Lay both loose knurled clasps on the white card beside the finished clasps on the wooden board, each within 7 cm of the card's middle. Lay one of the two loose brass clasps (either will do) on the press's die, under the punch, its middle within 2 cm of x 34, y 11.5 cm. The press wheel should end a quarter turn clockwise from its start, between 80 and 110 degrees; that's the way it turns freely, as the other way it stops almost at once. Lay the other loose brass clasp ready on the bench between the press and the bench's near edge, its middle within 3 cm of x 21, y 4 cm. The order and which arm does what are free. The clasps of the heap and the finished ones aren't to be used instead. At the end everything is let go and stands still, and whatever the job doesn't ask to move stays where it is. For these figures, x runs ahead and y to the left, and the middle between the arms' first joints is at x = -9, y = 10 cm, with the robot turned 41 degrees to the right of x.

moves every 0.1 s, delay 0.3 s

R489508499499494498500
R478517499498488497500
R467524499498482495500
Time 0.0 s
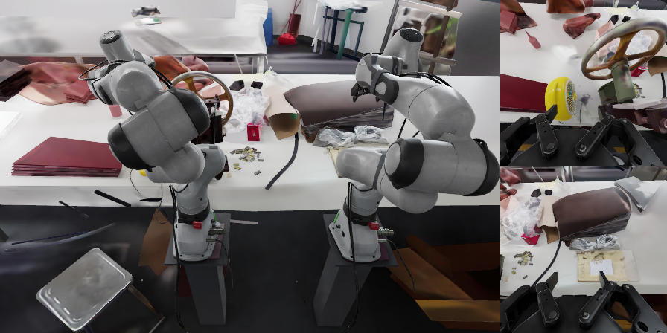C541 R617648520498587549600501502088e603604369 L398653518503589545600496502088e454590382

R462528499498479494500
R468523500499481495500
R468523500499481494500
R468524500499480494500
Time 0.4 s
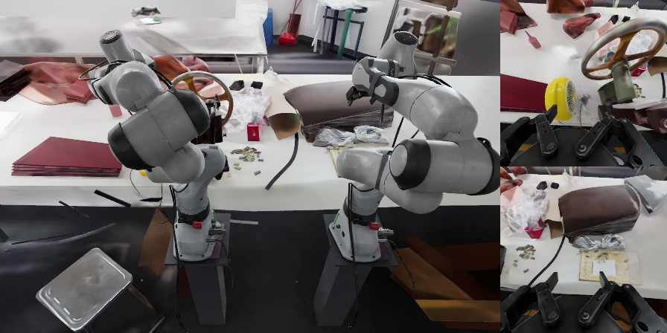C541 R611652519495589546599498513088e607604369 L398653518503589545600496502088e454590382

R472521501500482495500
R470524502500481494500
R468525502499480494500
R472522502499482495500
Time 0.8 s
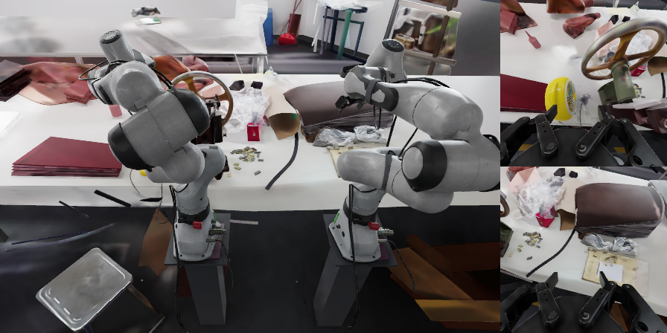C541 R601660518491590542595495532088e613604370 L398653518503589545600496502088e454590382

R469524502499481494500
R468525503499480494500
R472522503499482495500
R469524503499481494500
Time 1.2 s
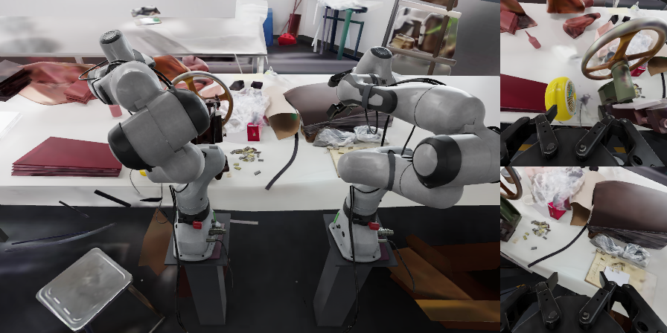C541 R592667517488591539587491548088e619601373 L398653518503589545600496502088e454590382

R467525503499480494500
R471522503499482495500
R469524503498481494500
R467526503498480494500
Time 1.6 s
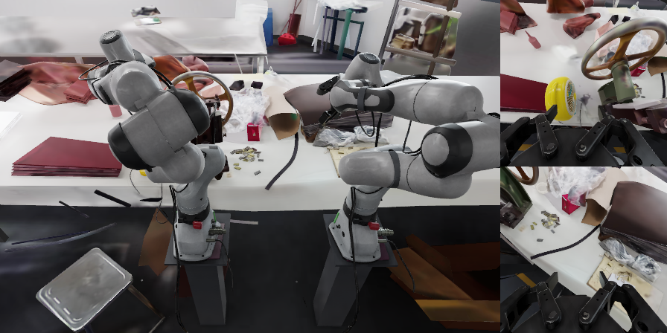C541 R582674517485593535576488564088e623597379 L398653518503589545600496502088e454590382

R471522504499482495500
R469524504499481494460
R467525504498480494460
R471521505499482495460
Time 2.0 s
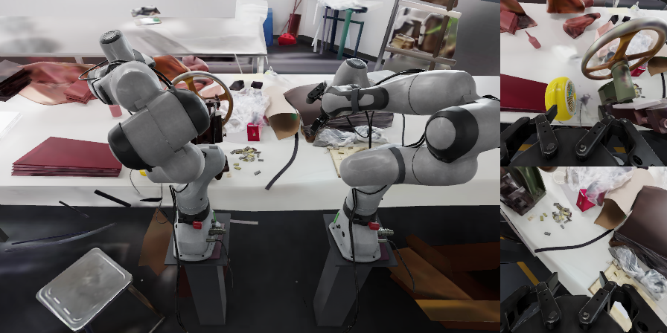C541 R573681516484594530563487577088e626591388 L398653518503589545600496502088e454590382

R468522506498481494463
R465523507498480494472
R469520508498482495482
R466523508498481495491
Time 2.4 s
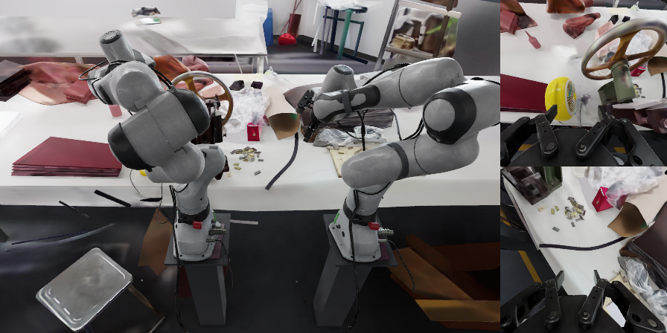C541 R564689514483595525547486587061e625584399 L398653518503589545600496502088e454590382

R464525508498480494500
R468521508498483495500
R466523508498482495500
R464525509498480495500
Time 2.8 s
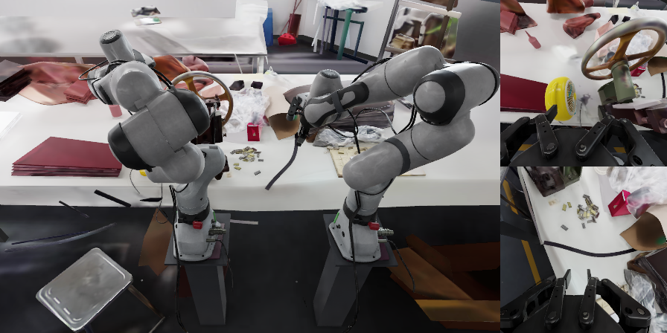C541 R555696513484597520529485594038e621579411 L398653518503589545600496502088e454590382

R467522509498482496500
R465524508498482496500
R462526508497481496500
R466523508498483496500
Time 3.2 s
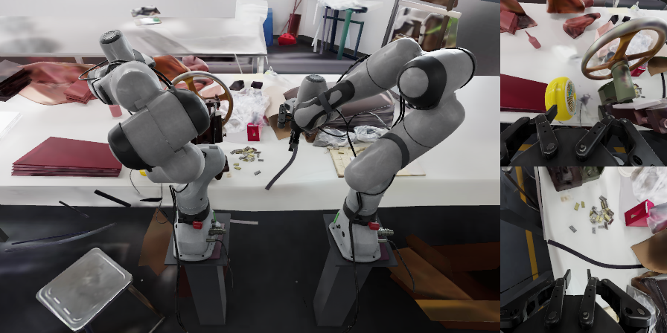C541 R546703513486598515511486598038e614576423 L398653518503589545600496502088e454590382

R463525508497482496500
R461527508497480496500
R465523508498483497500
R462525508498482497500
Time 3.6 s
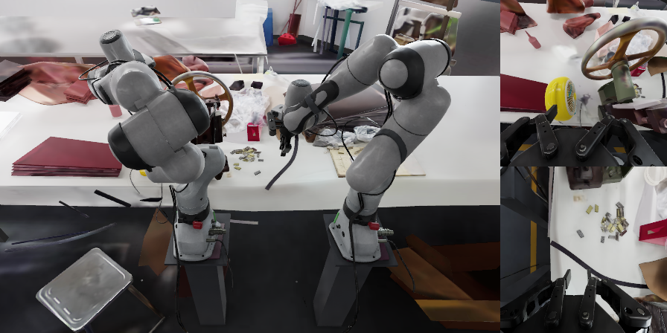C541 R537710512489599510492489599038e605575434 L398653518503589545600496502088e454590382

R460527507498481496500
R463523506498483497500
R462526506497482496500
R464526506497482496500
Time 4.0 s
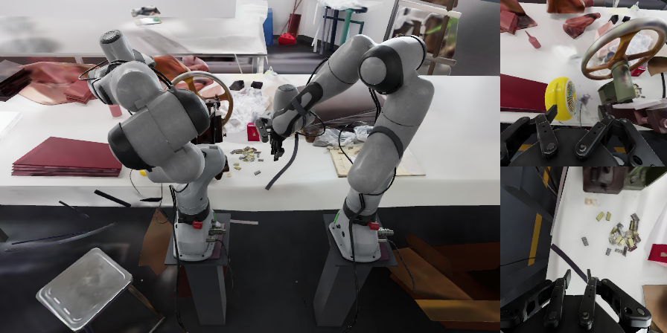C541 R528717512493600506474492596038e594576443 L398653518503589545600496502088e454590382

R467525505497483496500
R474525505497485497500
R482523504497487497500
R488519505498489497500
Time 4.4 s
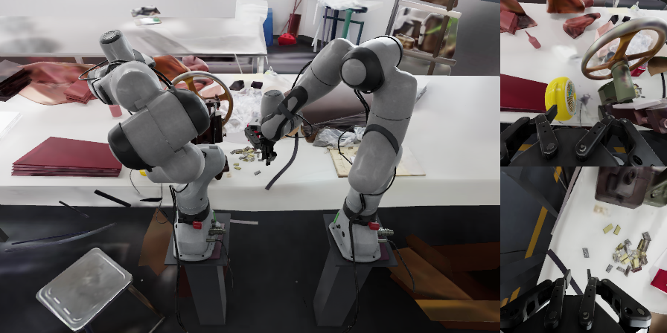C541 R519724512496600504457495590038e584579450 L398653518503589545600496502088e454590382

R490515505498491498500
R491511505499493499500
R493506505499495499500
R494505504500496500500
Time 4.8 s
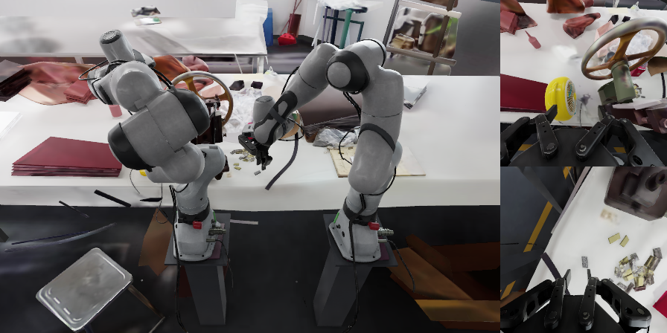C541 R514731512499600501446499584038e577583455 L398653518503589545600496502088e454590382

R496506504500497500500
R496507504
R496508505
R495506506
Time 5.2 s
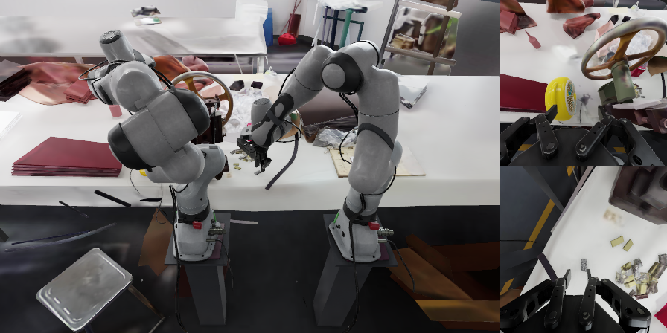C541 R513734512500600500443500582038e574585457 L398653518503589545600496502088e454590382

R495503506
R495501506
R495499506
R495498506
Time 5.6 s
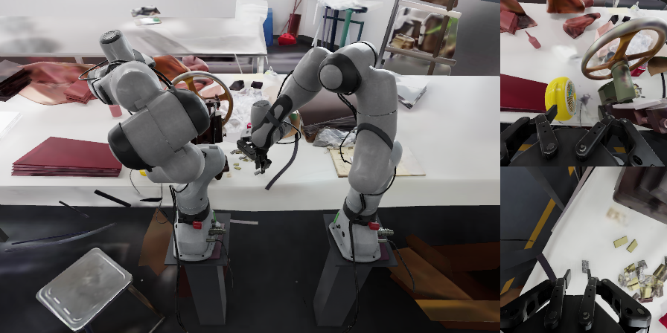C541 R514737512501600499442501582038e573586458 L398653518503589545600496502088e454590382

R495498506
R495499506
R496499505
R498500504
R499500503
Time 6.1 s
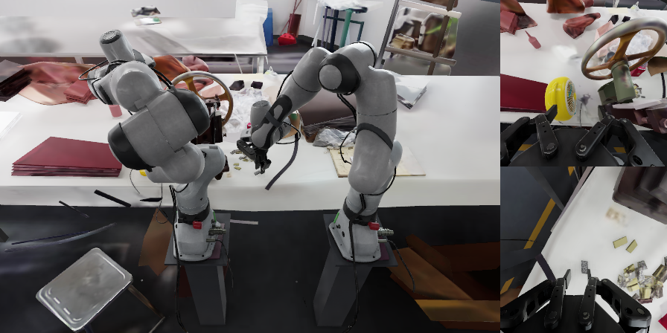C541 R513737512501600500442501581038e573586459 L398653518503589545600496502088e454590382

R500500503
R500500503
R500501502
hold
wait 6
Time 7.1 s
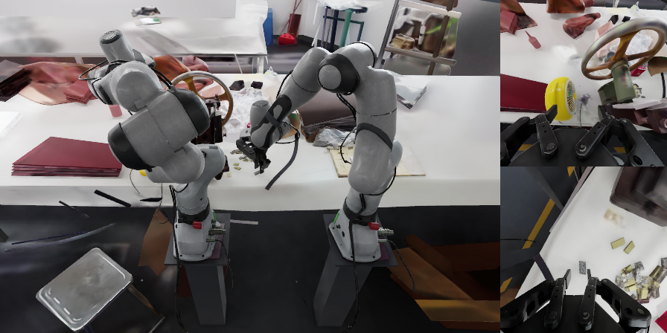C541 R512737513500600500441500581038e572586459 L398653518503589545600496502088e454590382

hold
hold
R497502501500499500500
R494505501500498500500
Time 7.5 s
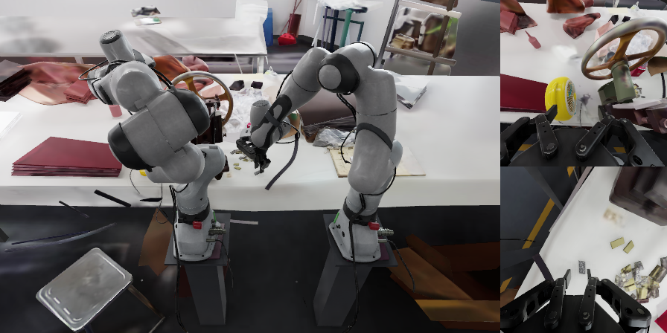C541 R512737513500600500441500581038e572587459 L398653518503589545600496502088e454590382

R493508501
R493510501
R495511501
R496510501
R498509501
R499507501
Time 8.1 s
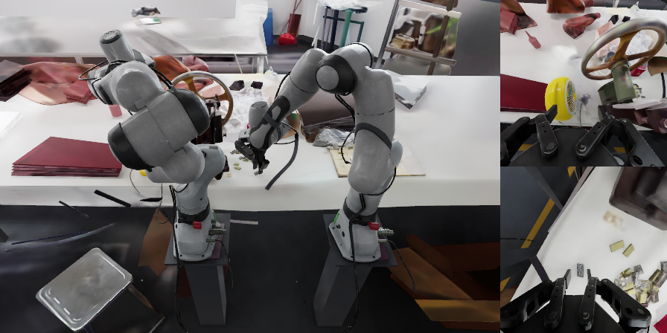C541 R510739513500600500440500580038e571588460 L398653518503589545600496502088e454590382

R499505501
R500504501
R500503500
R500503500
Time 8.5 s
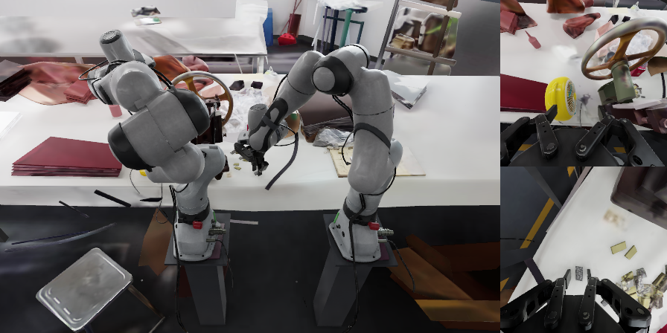C541 R510741513500600500440500580038e569589462 L398653518503589545600496502088e454590382

R500503500
R500504500
R500505500
R500506500
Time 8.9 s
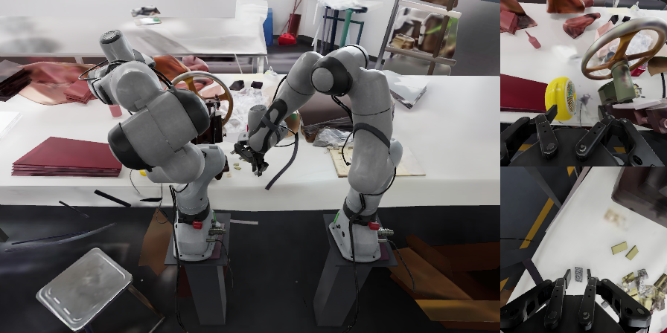C541 R510742513500600500440500580038e568590462 L398653518503589545600496502088e454590382

R500506500
R500506500
R500506500
R500506500
R500506500
R500506500
R500506500
R500506500
R500504500500500499461
R500502500500500499461
R501502500500500499463
R502503499499500499474
R502503499499500499483
R502503499499500499484
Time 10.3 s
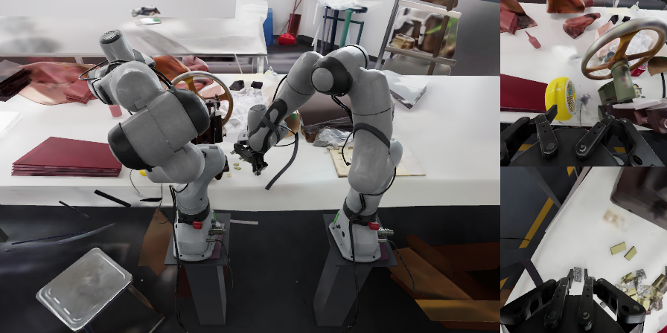C541 R509742514500600500439499579021e568590462 L398653518503589545600496502088e454590382

R507491499499502499484
R512480500499503499484
R525474501499506499490
R537468501499510499490
R548465499499512499490
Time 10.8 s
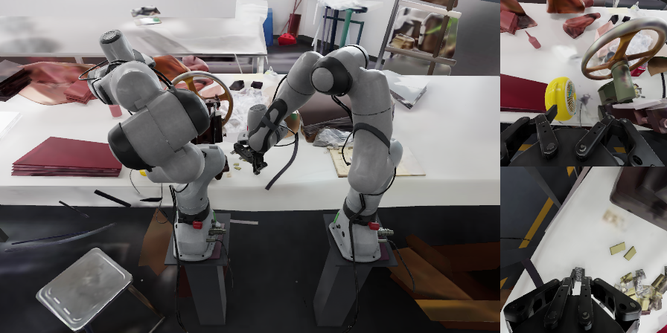C541 R509742514500600501439499579015e569589462 L398653518503589545600496502088e454590382

R542470494499511499490
R545475492499512499490
R548480490499513499490
R554483491498515499490
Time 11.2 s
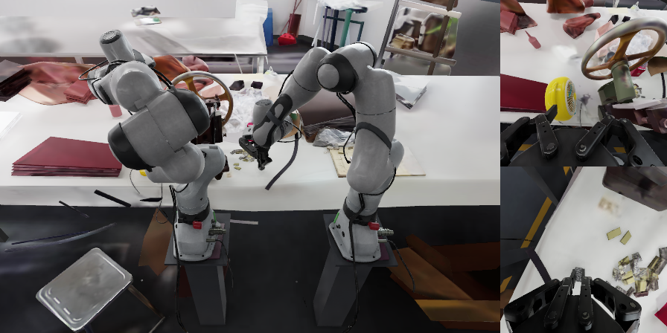C541 R516737518500600501444499583015e574587461 L398653518503589545600496502088e454590382

R544485491499512500490
R545486492499513500490
R545488492499514501490
R549489493499515501490
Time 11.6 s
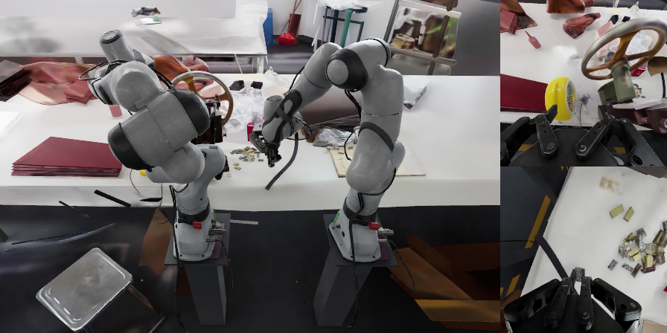C541 R528734519501600501453500588015e580583458 L398653518503589545600496502088e454590382

R540490493500513501490
R540489494500513502490
R541490494500514502490
R547490495500515502490
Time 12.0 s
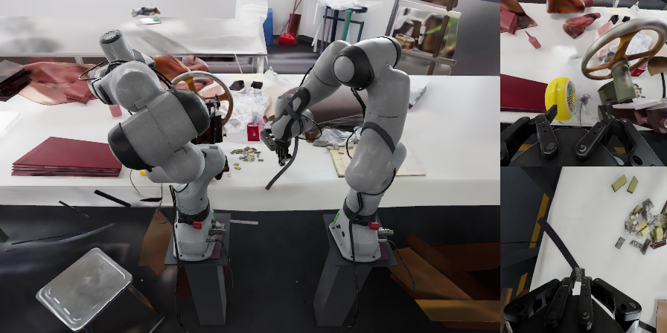C541 R541733520502600500462501592015e585581456 L398653518503589545600496502088e454590382

R538490494501513502490
R539490494501513502490
R540490494501513502490
R545490495501515501490
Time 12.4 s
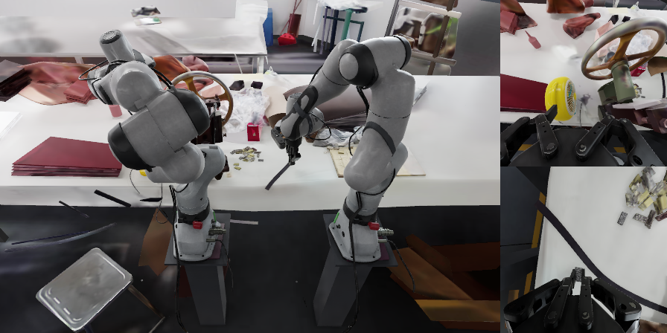C541 R553733522502600499472501596015e590580455 L398653518503589545600496502088e454590382

R537491494501512501490
R538491495501513501490
R539491495501513502490
R545491496501515502490
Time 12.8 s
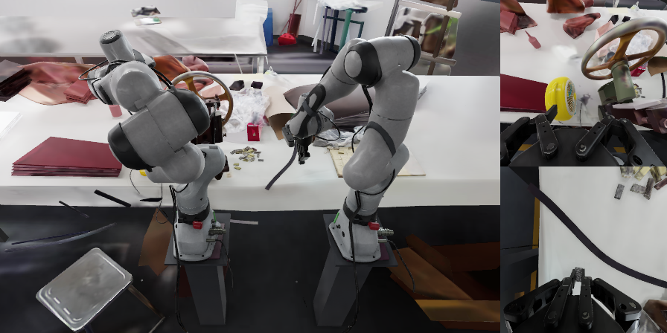C541 R565732523502600499482501598015e594578454 L398653518503589545600496502088e454590382

R536491495501512502490
R537491494501512501490
R538492494501512501490
R543492495501513501490
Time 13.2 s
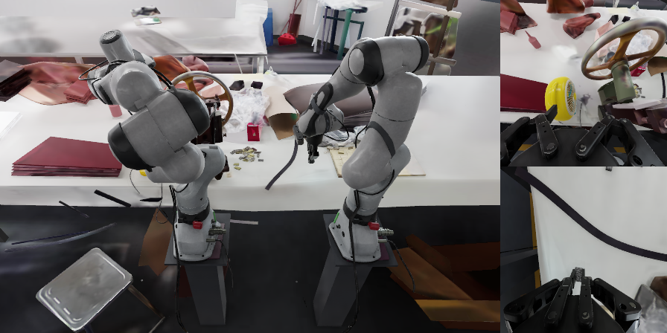C541 R577732524501600499494501600015e597578453 L398653518503589545600496502088e454590382

R534492495501511502490
R535492495501512502490
R536492496501512502490
R542493496501513502490
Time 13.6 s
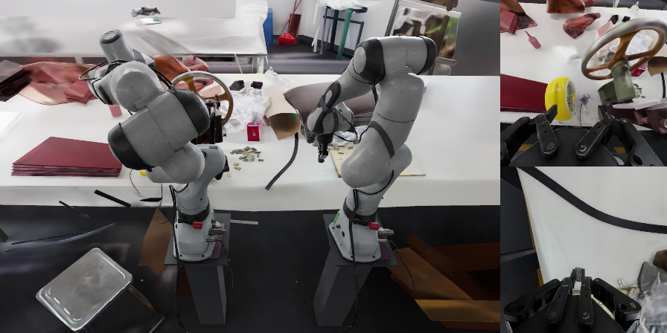C541 R589732526502600499504501600015e601577452 L398653518503589545600496502088e454590382

R533493495500510502490
R535493496501510502490
R536493497501510502490
R541493499501512502490
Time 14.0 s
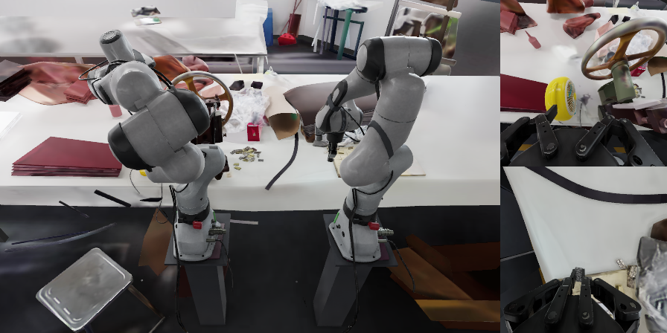C541 R601732527502600499516500599015e604577452 L398653518503589545600496502088e454590382

R533493500501509502490
R534493501500510502490
R535494502500511502490
R541495502500512502490
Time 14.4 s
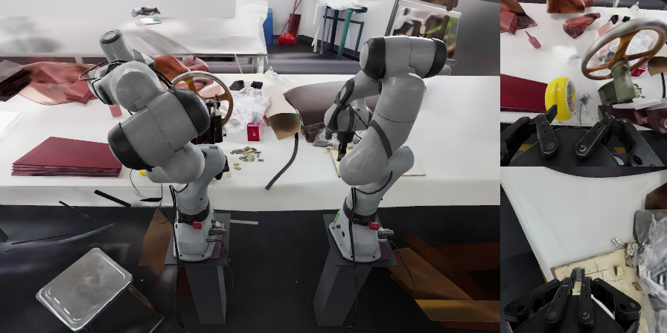C541 R613731527502600500526500597015e606577452 L398653518503589545600496502088e454590382

R532497500499510502490
R534499500499511502490
R534500501498512502490
R536501501498512503490
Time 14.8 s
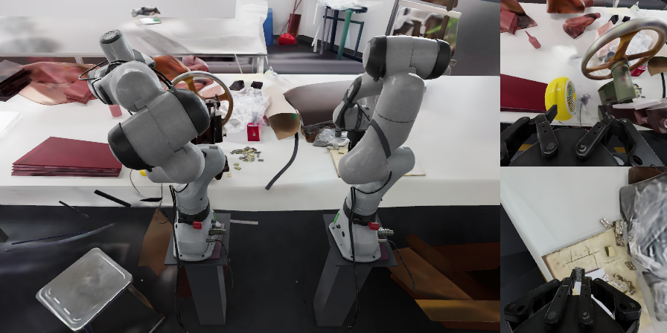C541 R625730529502600501535498594015e608577452 L398653518503589545600496502088e454590382

R526501500498509503490
R521505500498509503490
R516508500498509503490
R514510499498509503490
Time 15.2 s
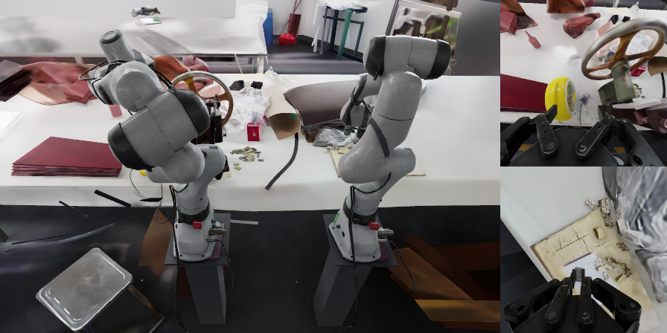C541 R636730530502600502544498590015e609578455 L398653518503589545600496502088e454590382

R509512499498507502490
R504513499499505502490
R500512500499504502490
R498509501500504502490
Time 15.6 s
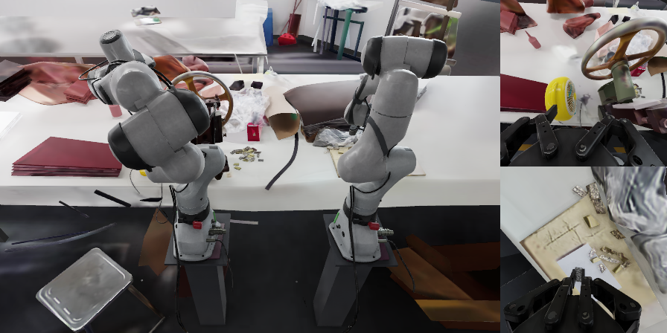C541 R642732530502600501551499586015e609580459 L398653518503589545600496502088e454590382

R497508501501503502490
R497508502501503502490
R497506501
R498506501
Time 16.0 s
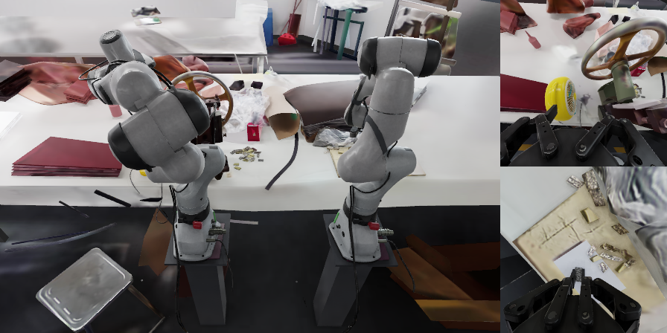C541 R643736530502600499554500584015e609582464 L398653518503589545600496502088e454590382

R498505501
R498503501
R497501501
R497499502
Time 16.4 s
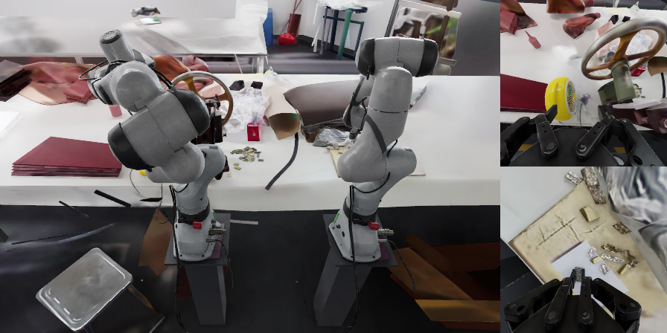C541 R643738530501600499554500584015e608583466 L398653518503589545600496502088e454590382

R497498502
R497498501
R497498501
R497498501
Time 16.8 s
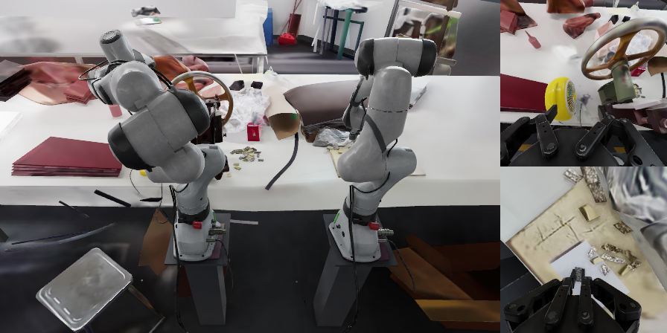C541 R643739530501600499554500584015e608583467 L398653518503589545600496502088e454590382

R497498501
R497498501
R497498501
R497498500
R497499500
R497499500
R498499500
R498499499
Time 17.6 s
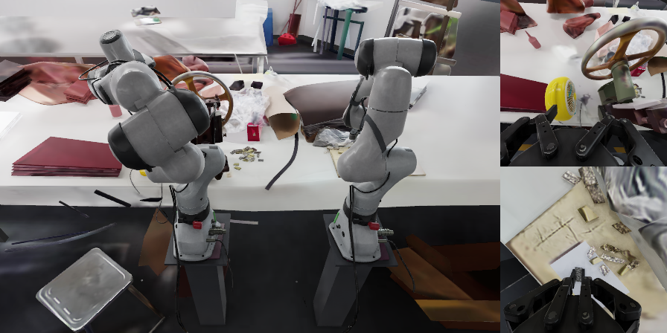C541 R643739530500600499555500583015e608583468 L398653518503589545600496502088e454590382

R499498499
R499498499
R499498499
R499498499
R499498499
R499498499
R499498499
R499498499
R499498499
R499498499
R499498499500500500515
R499498499500500500515
R499498499500500500515
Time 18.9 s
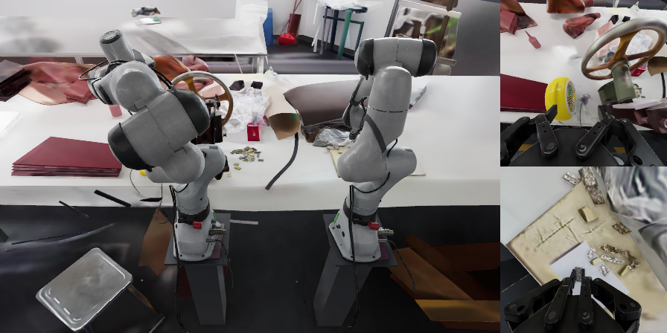C541 R643739530500600499556500583015e608583468 L398653518503589545600496502088e454590382

R499499499500500500508
R494488498
R490476498500500501500
R477471496501500503500
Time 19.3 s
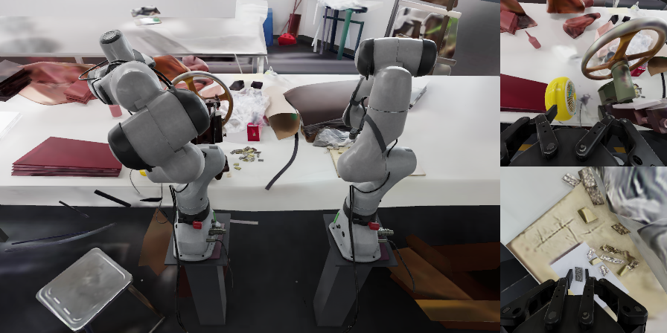C541 R643739531500600500556500583030e608583467 L398653518503589545600496502088e454590382

R463469494501500505500
R454471492502500505500
R462480491501500504500
R459486490500501505500
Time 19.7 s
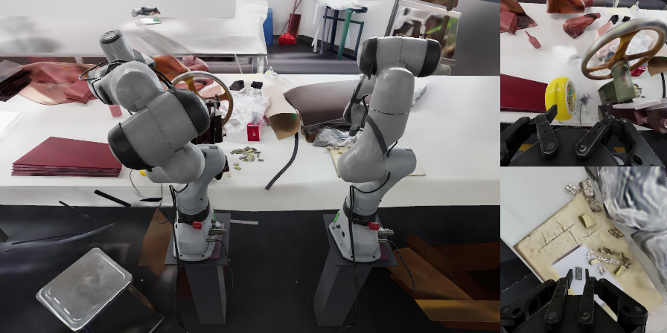C541 R641734532499600501555500584030e609581462 L398653518503589545600496502088e454590382

R456492489500501506500
R450494490500502507500
R458496492499502506500
R456498493499502507500
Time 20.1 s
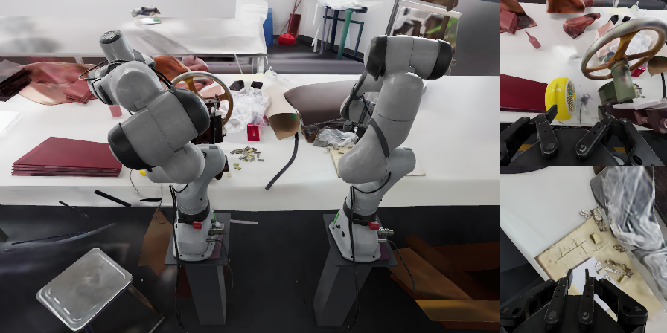C541 R630728531494600504554500584030e609578453 L398653518503589545600496502088e454590382

R454499493499502508500
R449500493500502509500
R459500493500501507500
R458500493500500507500
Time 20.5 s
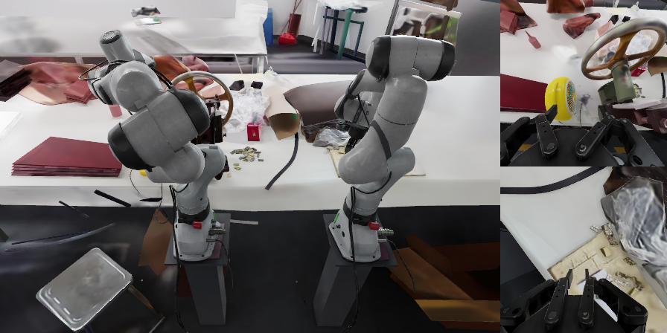C541 R618727530488599504554503584030e609577449 L398653518503589545600496502088e454590382

R457500493500500507500
R451500494500500508500
R461501494500500507500
R460501494500500507500
